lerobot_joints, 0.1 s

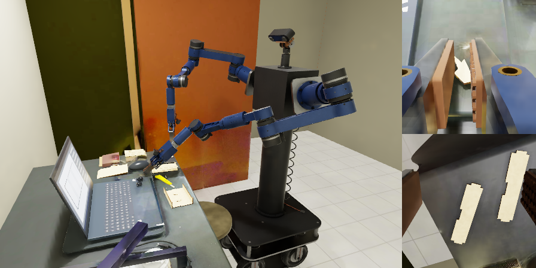R joints 3 53 -81 -78 -77 77, 503 -245 103, 0 1 -100, 34 94 1, 59. L joints 12 111 -25 -34 50 -88, 694 0 40, 76 -2 -65, -2 -100 0, 9. Camera 824 1152 641, -32 -88 -34, -94 34 0
{"right_j1.pos": 3.0, "right_j2.pos": 52.9, "right_j3.pos": -80.7, "right_j4.pos": -78.4, "right_j5.pos": -77.1, "right_j6.pos": 77.3, "right_grip.pos": 78, "left_j1.pos": 12.2, "left_j2.pos": 110.9, "left_j3.pos": -24.6, "left_j4.pos": -33.9, "left_j5.pos": 49.9, "left_j6.pos": -88.2, "left_grip.pos": 12}

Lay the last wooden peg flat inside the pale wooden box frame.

{"right_j1.pos": 3.0, "right_j2.pos": 52.9, "right_j3.pos": -80.7, "right_j4.pos": -78.4, "right_j5.pos": -77.1, "right_j6.pos": 77.3, "right_grip.pos": 80, "left_j1.pos": 12.0, "left_j2.pos": 109.8, "left_j3.pos": -26.3, "left_j4.pos": -33.5, "left_j5.pos": 50.4, "left_j6.pos": -88.9, "left_grip.pos": 11}
